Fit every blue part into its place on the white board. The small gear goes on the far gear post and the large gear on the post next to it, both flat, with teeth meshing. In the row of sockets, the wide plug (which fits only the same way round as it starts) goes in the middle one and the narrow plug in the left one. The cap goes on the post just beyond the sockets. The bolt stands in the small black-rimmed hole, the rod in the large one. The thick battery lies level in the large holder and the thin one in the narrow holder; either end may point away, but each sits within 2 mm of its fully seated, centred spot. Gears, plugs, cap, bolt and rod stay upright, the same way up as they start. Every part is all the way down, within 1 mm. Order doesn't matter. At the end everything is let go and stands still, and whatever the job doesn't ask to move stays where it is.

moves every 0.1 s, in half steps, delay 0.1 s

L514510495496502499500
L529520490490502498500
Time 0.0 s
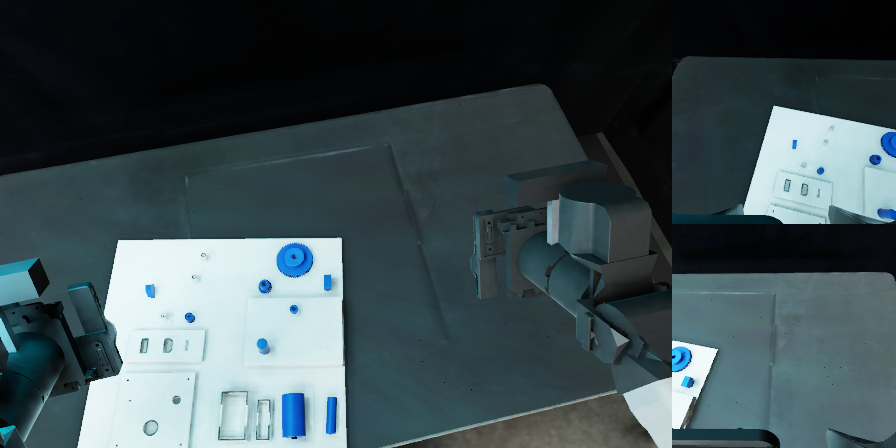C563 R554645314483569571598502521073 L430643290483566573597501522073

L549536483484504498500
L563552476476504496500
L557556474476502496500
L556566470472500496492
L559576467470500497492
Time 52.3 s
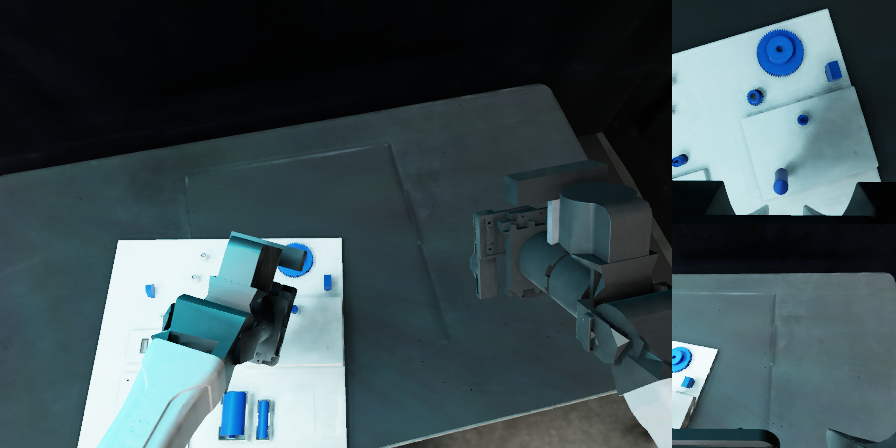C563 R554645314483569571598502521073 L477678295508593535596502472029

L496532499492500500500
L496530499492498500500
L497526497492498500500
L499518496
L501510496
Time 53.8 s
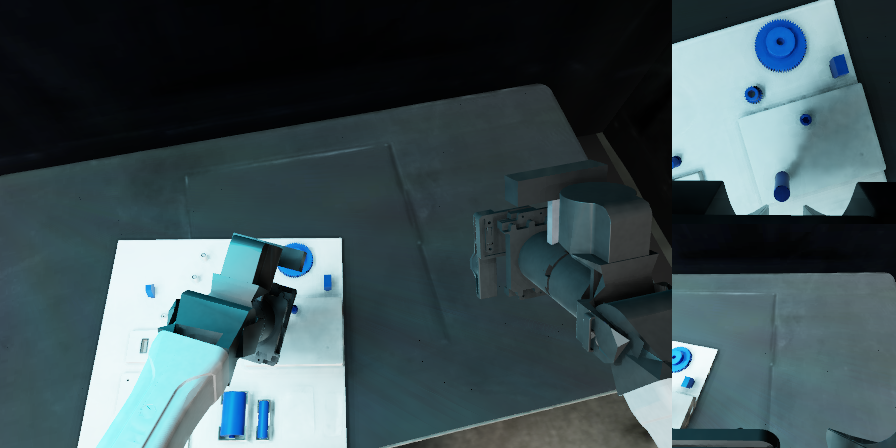C563 R554645314483569571598502521073 L477682295508595532596502472029

hold
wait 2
L498510508
L499522514
L497520512
L499522504
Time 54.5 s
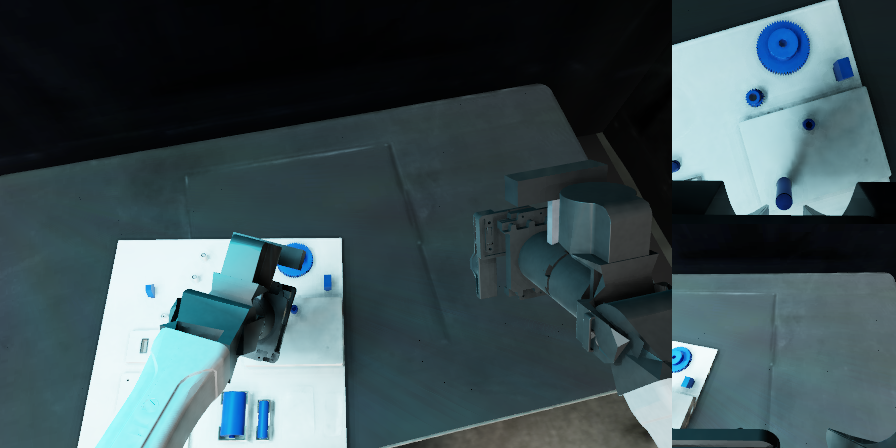C563 R554645314483569571598502521073 L477684296508594532596502472029

L501520504
L501520504
L500518502
L500518502
L501516502
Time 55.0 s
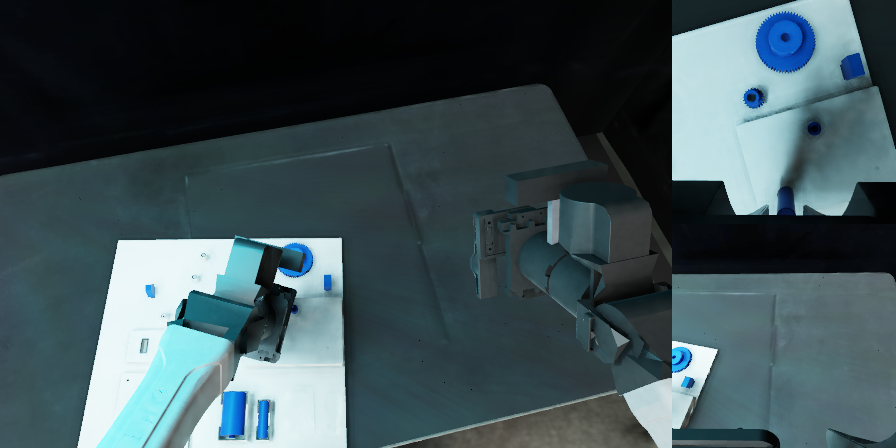C563 R554645314483569571598502521073 L477688297507595532596502473029

L501518502
L502516500
L502510500
L502506500
hold
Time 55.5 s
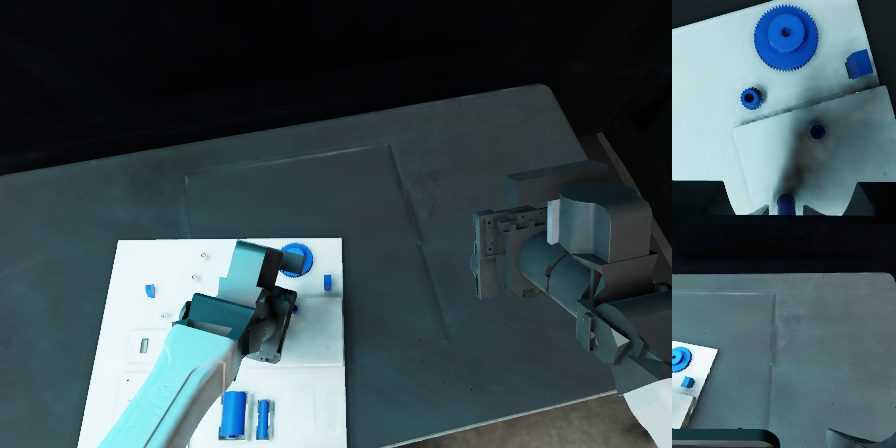C563 R554645314483569571598502521073 L477691297507595531596502473029

hold
hold
hold
L502500500500502500470
L500500500500502500470
L500500500500502500485
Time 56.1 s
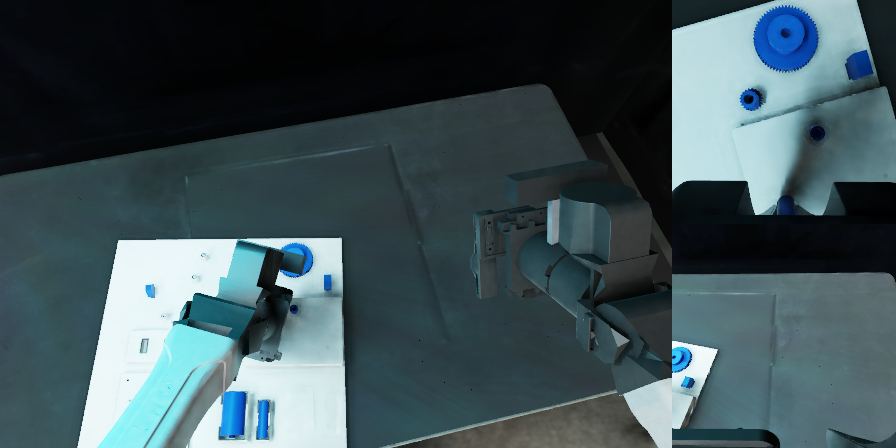C563 R554645314483569571598502521073 L477691298508595531596501473014

L500500500500502500488
L500500500500502500488
L500500500500502500488
hold
hold
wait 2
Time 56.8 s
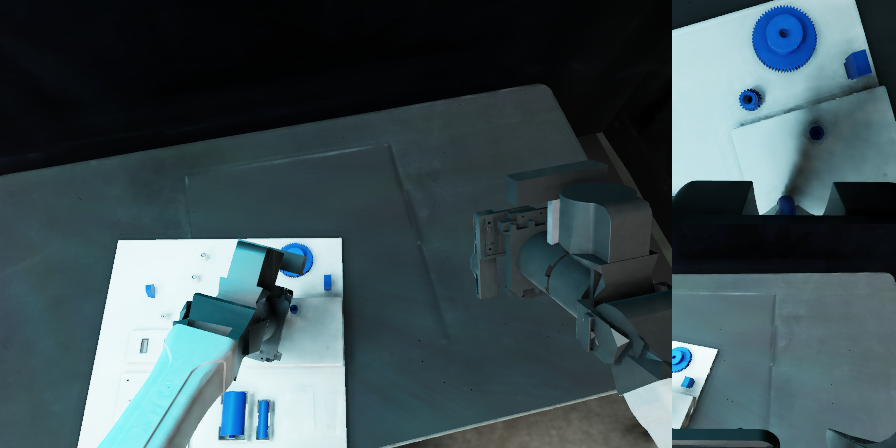C563 R554645314483569571598502521073 L477691298508595531596501472013

L500490502502500499490
L501482502504498499490
L501474504509498498490
L503466507511498498490
L503456507513498497490
L502448509515498495490
L501428506515498495490
L499414506515498495490
L476412490513490497490
L455412481513482497490
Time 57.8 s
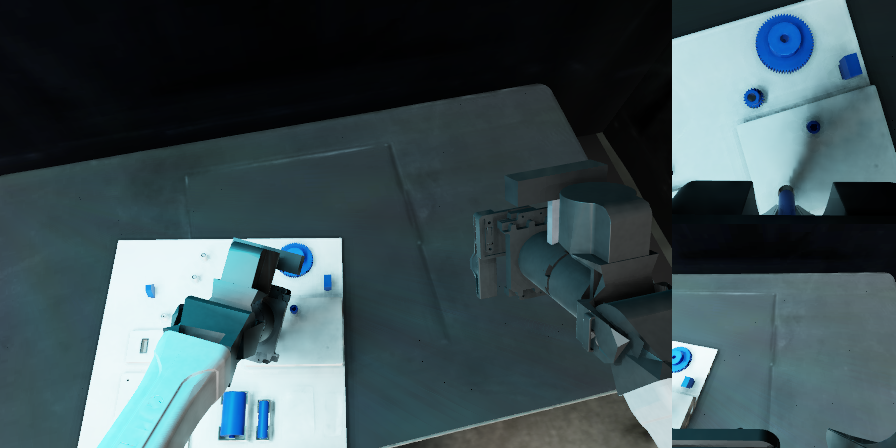C563 R554645314483569571598502521073 L476687296508594533596501472013

L443416478513476497490
L435440464509472498490
L431468451504470499490
L427482444502468500490
L444480458502474500490
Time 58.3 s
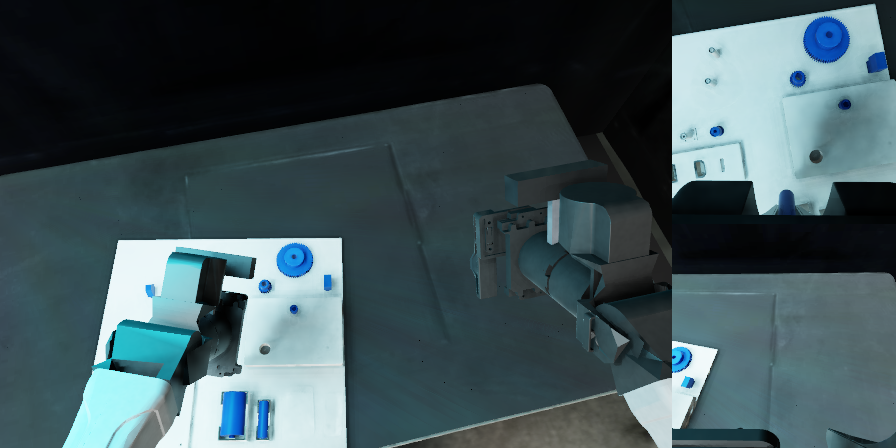C563 R554645314483569571598502521073 L464678290505593537599500485013

L443476462504474501490
L438478459505474503490
L426480448503470503490
L444480460503476503490
L446484460505476503490
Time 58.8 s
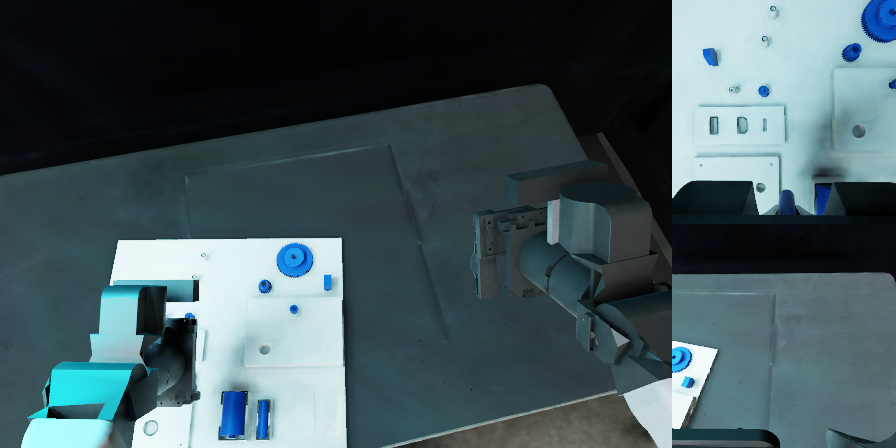C563 R554645314483569571598502521073 L451677281500593536600500501013

L440490457503476503490
L435494452503474503490
L454490469505480503490
L471502477505488503490
L478512487505494503490
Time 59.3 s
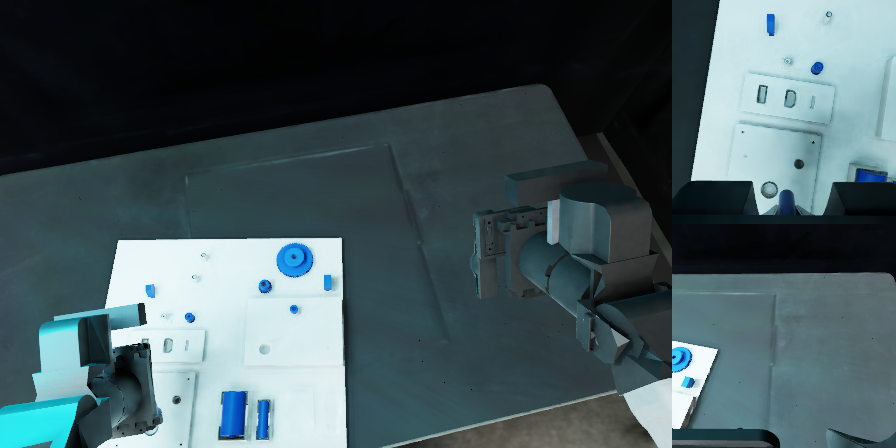C563 R554645314483569571598502521073 L440679274494594534599500516013

L478518487503494505490
L484512490503496503490
L487508495505498503490
L490506498505498503490
L493504496505500503490
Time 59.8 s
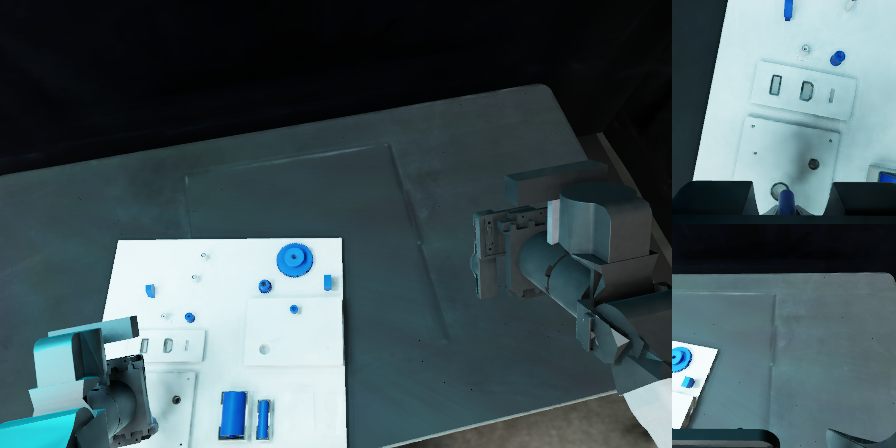C563 R554645314483569571598502521073 L438684271493594534598501519013

L494504499
L494504499
L494504499
L494500499
L496494499
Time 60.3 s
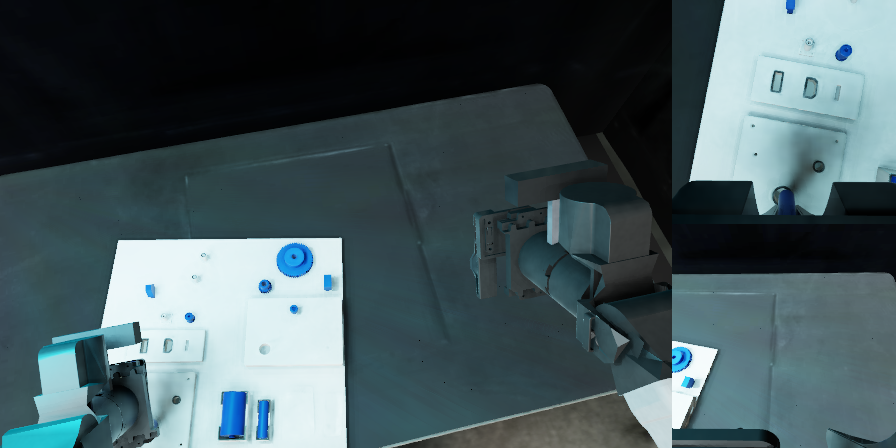C563 R554645314483569571598502521073 L437688271493594534598501519013

L498490501
L497490503
L497490503
L497490503
L498490501
L498490501
L498492501
L498496501
